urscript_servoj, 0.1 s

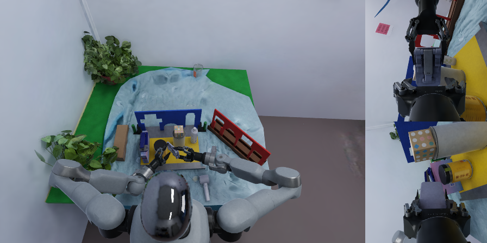R joints 0 34 -78 102 155 -22 -22, 429 11 210, 26 95 -15, -24 -9 -97, 68. L joints 0 -33 95 -122 -3 34 -46, 456 47 199, 82 -54 -16, -25 -9 -96, 86. Camera -132 -40 1397, 55 1 -84, 2 -100 1
servoj([-0.0001, 0.5938, -1.3668, 1.7794, 2.7136, -0.3887, -0.3772]) # right
rq_move(85) # right
servoj([-0.0014, -0.5725, 1.6642, -2.1278, -0.0482, 0.5876, -0.8011]) # left
rq_move(39) # left

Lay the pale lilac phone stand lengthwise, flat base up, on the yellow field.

rq_move(187) # right
servoj([0.0003, -0.5070, 1.7062, -2.1818, 0.0001, 0.5885, -0.8180]) # left
rq_move(38) # left
